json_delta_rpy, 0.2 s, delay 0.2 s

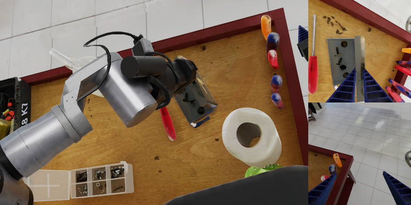R 439 -220 166, 81 12 -58, 15 -99 0, 103. L 447 89 91, 31 -21 -93, 19 -94 28, 15. Camera 131 -71 860, 34 30 -89, -24 -89 -39

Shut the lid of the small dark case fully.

{"left": {"position": {"x": -5.6, "y": 23.3, "z": -15.5}, "rotation": {"roll": 7.4, "pitch": 1.5, "yaw": 0.3}, "grip": 0.50}}
